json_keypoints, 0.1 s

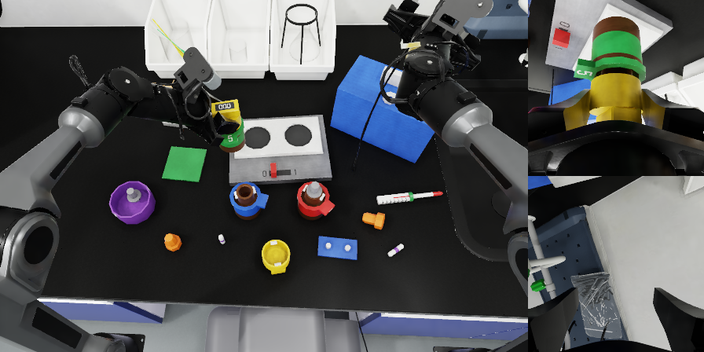R 530 -250 281, 91 -34 -25, 40 87 29, 86. L 422 122 152, 38 -59 -71, 83 55 -1, 53. Camera -9 4 697, 48 6 -87, 4 -100 -4
{"right": {"points": [421.0, -209.0, 310.8, 508.7, -295.5, 265.8, 551.2, -203.8, 296.4]}, "left": {"points": [376.3, 192.9, 237.4, 452.4, 141.7, 151.9, 391.8, 101.8, 152.7]}}

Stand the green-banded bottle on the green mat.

{"right": {"points": [421.1, -208.9, 310.7, 508.7, -295.5, 265.7, 551.3, -203.7, 296.2]}, "left": {"points": [351.7, 224.7, 235.1, 420.1, 169.2, 152.0, 395.6, 148.5, 151.9]}}
